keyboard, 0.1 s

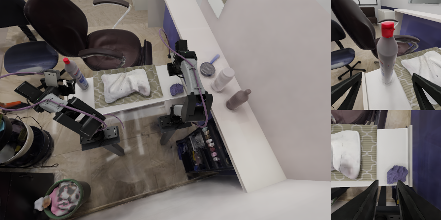R 131 697 551, -9 92 39, 97 -1 25, 34. L -448 691 442, 9 35 93, 100 0 -9, 88. Camera 888, 11 91 39, 99 -12 0

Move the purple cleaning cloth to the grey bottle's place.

esc
